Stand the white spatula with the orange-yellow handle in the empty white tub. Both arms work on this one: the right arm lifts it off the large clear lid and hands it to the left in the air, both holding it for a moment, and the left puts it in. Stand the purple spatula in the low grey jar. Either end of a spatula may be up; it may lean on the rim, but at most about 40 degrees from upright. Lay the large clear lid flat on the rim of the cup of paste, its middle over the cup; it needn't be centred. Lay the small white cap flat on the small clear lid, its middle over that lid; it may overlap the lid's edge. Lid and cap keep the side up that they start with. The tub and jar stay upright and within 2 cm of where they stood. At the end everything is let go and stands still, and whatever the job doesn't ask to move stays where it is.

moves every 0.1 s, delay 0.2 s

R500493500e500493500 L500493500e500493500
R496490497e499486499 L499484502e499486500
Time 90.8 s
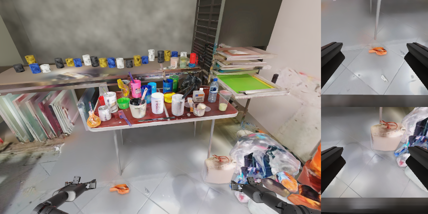C532 R606697374501567574600497501078e607641239 L396696376498566575600501501078e393641240 E500532

R496486497e499482499 L499479502e499482501
R498485497e499482499 L500480501e500482500
R498485498e499482499 L500481501e500482500
R497485498e499482499 L499481501e500482500
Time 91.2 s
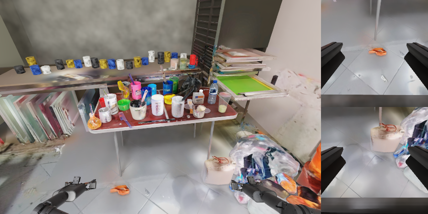C532 R606697375501567574600497501078e607641239 L396696376498566575600501502078e393641240 E500532

R497485498e499482499 L499480501e500482500
R497485498e499482499 L500480501e499482500
R498485498e500482499 L500481502e499482501
R498485497e500482499 L499481501e500482500
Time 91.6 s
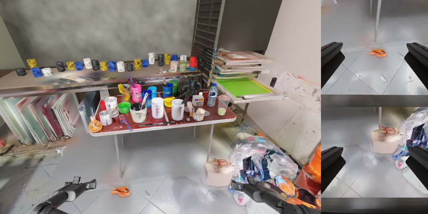C532 R606697375501567574600497501078e607641239 L396696376498566575600501502078e393641240 E500532

R497484498e499482499 L499480501e500482500
R497485498e499482499 L499481501e499482500
R498485498e499482499 L500481501e499482500
R498485498e499482499 L500480501e500482501
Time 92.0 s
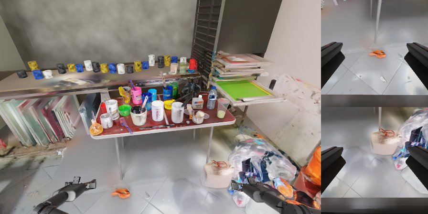C532 R606697375501567574600497501078e607641239 L396696376498566575600501502078e393641240 E500532

R497485498e499482499 L499480501e500482501
R497485497e499482498 L499481501e500482501
R498491497e499488499 L499487502e500488501
R498498498e500495499 L500494502e500495501
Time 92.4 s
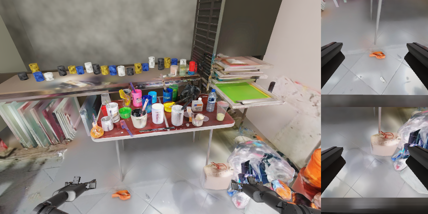C532 R606697375501567574600497501078e607641239 L396696376498566575600501502078e393641240 E500532

R497502498e500498499 L500497501e499498500
R497502498e499498499 L499498501e499498500
R497502498e499499499 L499498501e500498500
R498502498e499498499 L500498501e500498500
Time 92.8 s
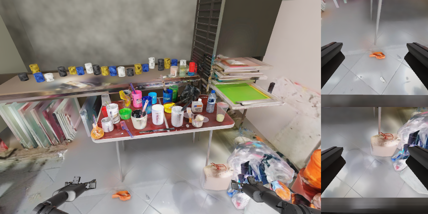C532 R606697375501567574600497501078e607641239 L396696376498566575600501502078e394642240 E500532

R499501498
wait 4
R483499495498501500464 L508498486502496500460
R466499489496503501464 L517497472505492500460
R454498484494504501474 L524497460506490501469
R448497481493504501494 L526495453507488501489
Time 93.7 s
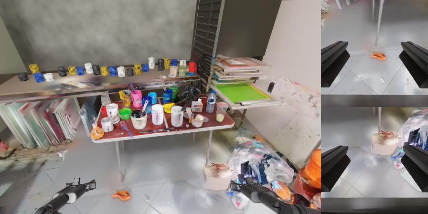C532 R602697373502569573600497500059e601641239 L398695372495564577600501506058e401641235 E500532

R447495478493504502506 L526493452507487501505e558476448
R448493477493504502500 L526493451506488501500e518481452
R449491475493505501500 L522491458505492504500
R450489473493505501500e466486495 L518492464504493503500
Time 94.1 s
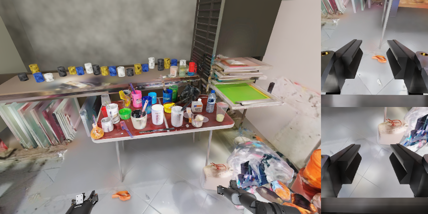C532 R580696364505576565600499493041e578639237 L409692353479555581597498526035e426635214 E500532

R451487470492504502500e478489495 L508496480502496502500e490497486
R454485469492503500500 L501498495e481505498
R456483468493504501500
R457482466493504501500e486490496
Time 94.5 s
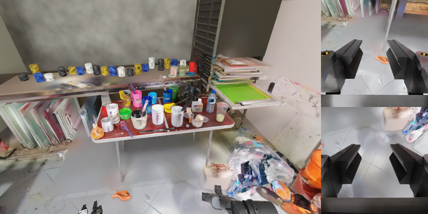C532 R559692351508583555599499486041e562634235 L415690341471551581594500534035e426631203 E500532

R459480465493504501500e503500505 Le481506504
R462478465494503500500 Le475508505
R468480469495503501500
R473482473495503501500e505502517
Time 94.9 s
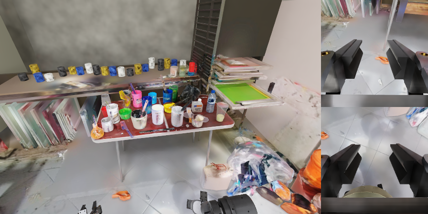C532 R540684336510589545598500479041e555629234 L415690341471551581594500534035e421634204 E500532

R486490486497501500500e506503514 Le480506505
R498496499 Le480506506
hold
hold
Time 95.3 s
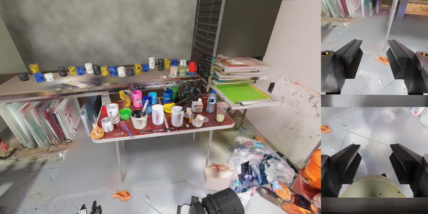C532 R530678327510591540597500476041e556629239 L415690342471550581594501534035e417635205 E500532

hold
B505498501
B509496502
B514494503
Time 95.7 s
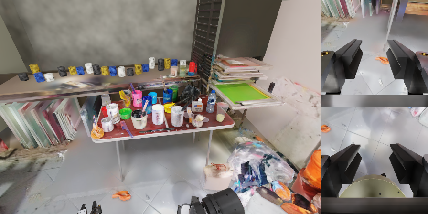C532 R530678327510591540597500476041e556629239 L415690342471550581594501534035e415635206 E500532

B517492503
B518492503
B518491503
B517491503
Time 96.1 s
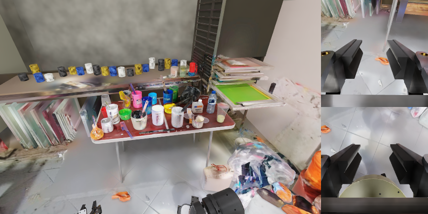C532 R530678327510591540597500476041e556629239 L415690342471550581594501534035e415636206 E500532

B517491504
B517492504
B517492504
B518492504
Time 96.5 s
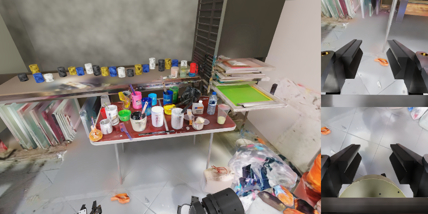C532 R530678327510591540597500476041e556629239 L415690342471550581594501534035e415636206 E500532

B518492504
B518491503
B517491503
B517491504
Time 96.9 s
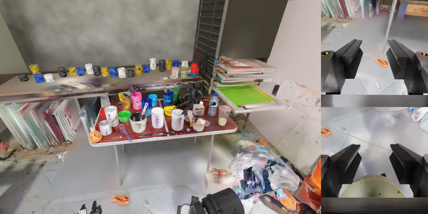C532 R530678327510591540597500476041e556629239 L415690342471550581594501534035e415636206 E500532

B517492504
B517492504
B518492504
B518491504
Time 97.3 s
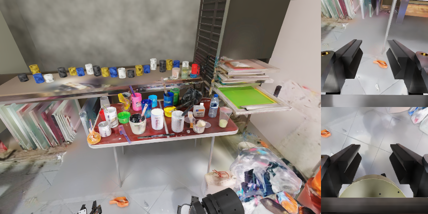C532 R530678327510591540597500476041e556629239 L415690342471550581594501534035e415636206 E500532

B518491503
B518491503
B517492504
B517492504
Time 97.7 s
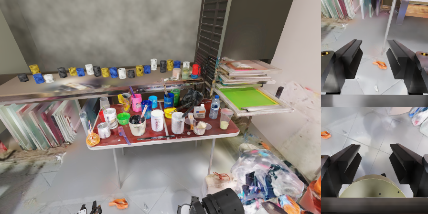C532 R530678327510591540597500476041e556629239 L415690342471550581594501534035e415636206 E500532

B517492504
B517491504
B518491504
B518491504
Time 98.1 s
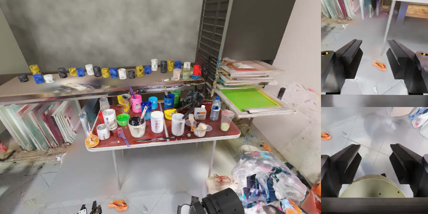C532 R530678327510591540597500476041e556629239 L415690342471550581594501534035e415636206 E500532

B518492503
B517492503
B517492503
B517491504
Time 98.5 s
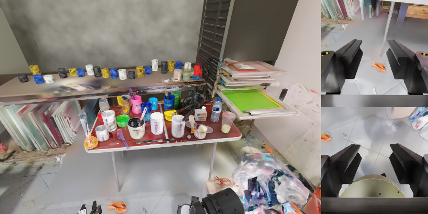C532 R530678327510591540597500476041e556629239 L415690342471550581594501534035e415636206 E500532

B517491504
B518491504
B518492504
B518492504
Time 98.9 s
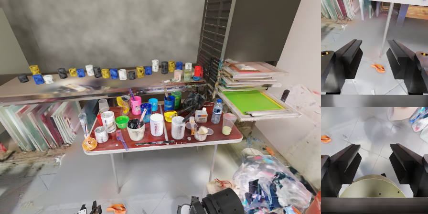C532 R530678327510591540597500476041e556629239 L415690342471550581594501534035e415636206 E500532

B517492504
B517491504
B517491503
B517491503
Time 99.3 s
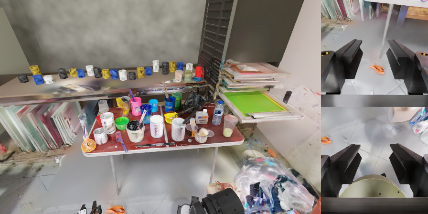C532 R530678327510591540597500476041e556629239 L415690342471550581594501534035e415636206 E500532

B518492503
B518492504
B518492504
B517491504
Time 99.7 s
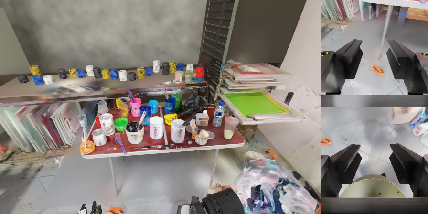C532 R530678327510591540597500476041e556629239 L415690342471550581594501534035e415636206 E500532

B517491504
B517491504
B517492504
B517492503
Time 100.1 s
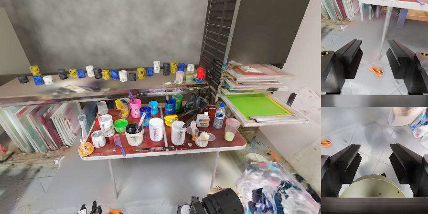C532 R530678327510591540597500476041e556629239 L415690342471550581594501534035e415636206 E500532

B517492503
B518491504
B518491504
B518491504
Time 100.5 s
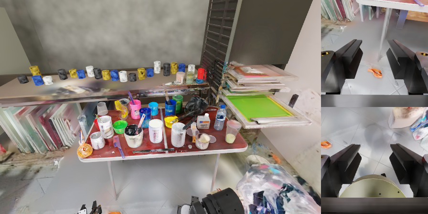C532 R530678327510591540597500476041e556629239 L415690342471550581594501534035e415636206 E500532

B518491504
B517492504
B517492504
B517492504
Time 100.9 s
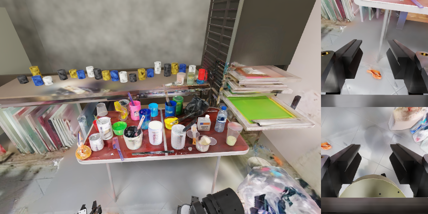C532 R530678327510591540597500476041e556629239 L415690342471550581594501534035e415636206 E500532

B517491503
B517491503
B517491503
B518491504
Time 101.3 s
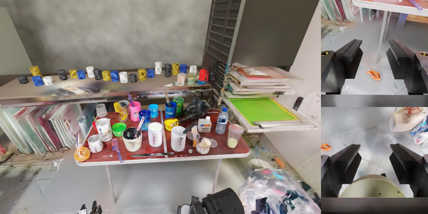C532 R530678327510591540597500476041e556629239 L415690342471550581594501534035e415636206 E500532

B518492504
B518492504
B517492504
B517491504
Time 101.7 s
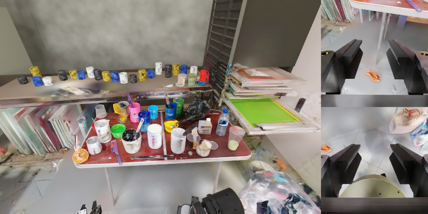C532 R530678327510591540597500476041e556629239 L415690342471550581594501534035e415636206 E500532

B517491504
B517491504
B518491503
B518492503
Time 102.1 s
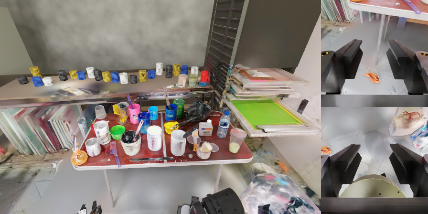C532 R530678327510591540597500476041e556629239 L415690342471550581594501534035e415636206 E500532

B518492504
B517492504
B517491504
B517491504
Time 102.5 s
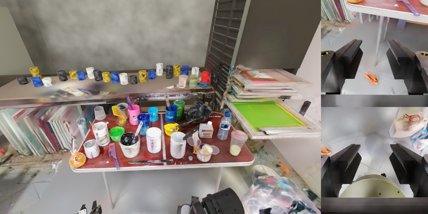C532 R530678327510591540597500476041e556629239 L415690342471550581594501534035e415636206 E500532

B517491504
B517491503
B517492503
B517492503
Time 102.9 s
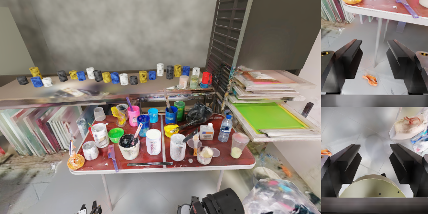C532 R530678327510591540597500476041e556629239 L415690342471550581594501534035e415636206 E500532

B518492504
B518491504
B518491504
B518491504
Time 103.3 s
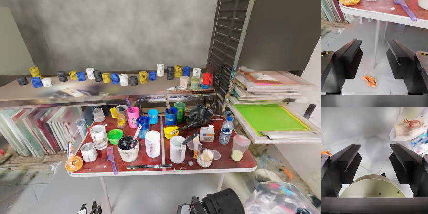C532 R530678327510591540597500476041e556629239 L415690342471550581594501534035e415636206 E500532

B517491504
B517492504
B517492504
B517492503
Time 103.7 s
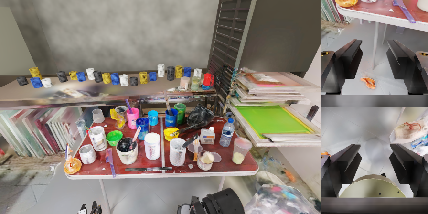C532 R530678327510591540597500476041e556629239 L415690342471550581594501534035e415636206 E500532

B517491503
B517491504
B517491504
B518491504
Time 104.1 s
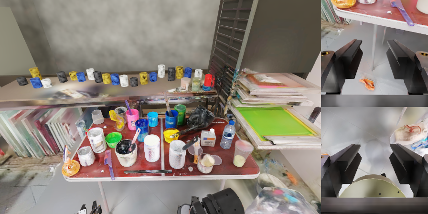C532 R530678327510591540597500476041e556629239 L415690342471550581594501534035e415636206 E500532

B518492503
B518492503
B517492503
B517491504
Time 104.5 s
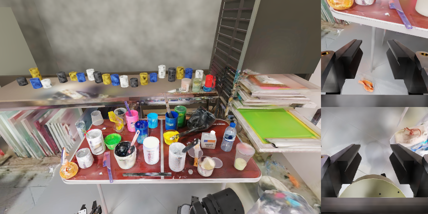C532 R530678327510591540597500476041e556629239 L415690342471550581594501534035e415636206 E500532

B517491504
B517491504
B517491504
B517492504
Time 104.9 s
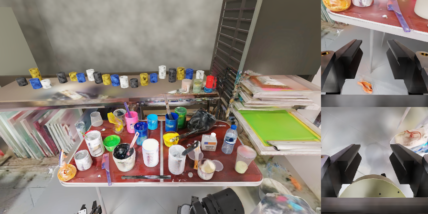C532 R530678327510591540597500476041e556629239 L415690342471550581594501534035e415636206 E500532

B517492503
B518492503
B518491504
B518491504
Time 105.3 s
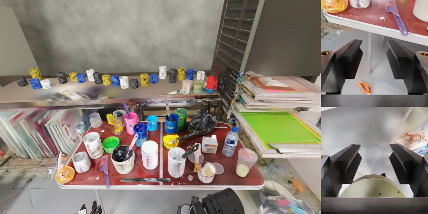C532 R530678327510591540597500476041e556629239 L415690342471550581594501534035e415636206 E500532

B517491504
B517491504
B517491504
B517492504
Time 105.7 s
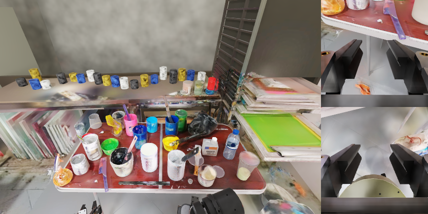C532 R530678327510591540597500476041e556629239 L415690342471550581594501534035e415636206 E500532

B517492504
B517492503
B517491503
B518491504
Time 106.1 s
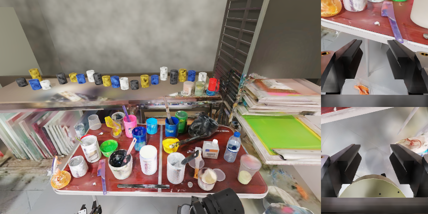C532 R530678327510591540597500476041e556629239 L415690342471550581594501534035e415636206 E500532

B518491504
B518491504
B517491504
B517491504
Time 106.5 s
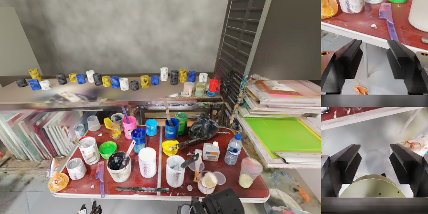C532 R530678327510591540597500476041e556629239 L415690342471550581594501534035e415636206 E500532

B517492504
B517492503
B517492503
B517491504
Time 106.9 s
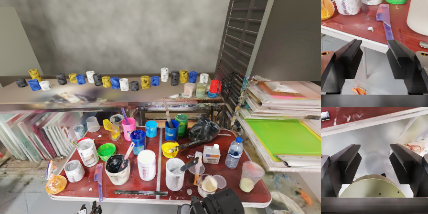C532 R530678327510591540597500476041e556629239 L415690342471550581594501534035e415636206 E500532

B517491504
B518491504
B518491504
B518492504
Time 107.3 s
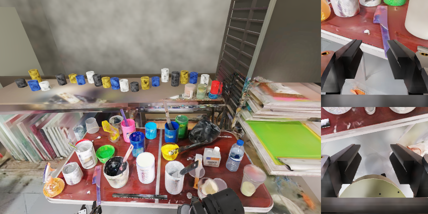C532 R530678327510591540597500476041e556629239 L415690342471550581594501534035e415636206 E500532

B517492503
B517492503
B517491504
B517491504
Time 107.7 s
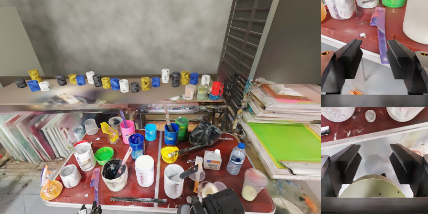C532 R530678327510591540597500476041e556629239 L415690342471550581594501534035e415636206 E500532

B517491504
B517491504
B517491504
B517491503
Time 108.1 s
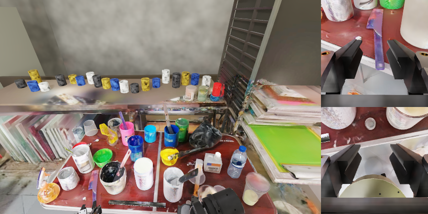C532 R530678327510591540597500476041e556629239 L415690342471550581594501534035e415636206 E500532

B518491503
B513494503
B508496502
hold
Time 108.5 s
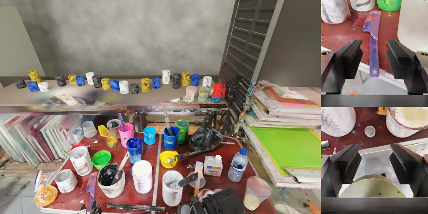C532 R530678327510591540597500476041e556629239 L415690342471550581594501534035e415636206 E500532

hold
hold
E500642
E500642
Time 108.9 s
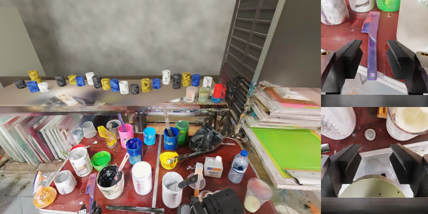C532 R530678327510591540597500476041e556629239 L415690342471550581594500534035e415636206 E500535

E500595
E500526
hold
hold
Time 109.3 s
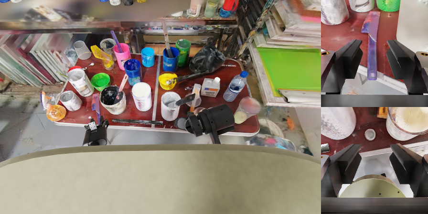C560 R530672325510591540597500477041e556623237 L414683339470550581594500534035e415629204 E500560

L500508499493500497500
L499516497486500494500
L499516498488499493500e488508518
L499515498491499495500e476511521
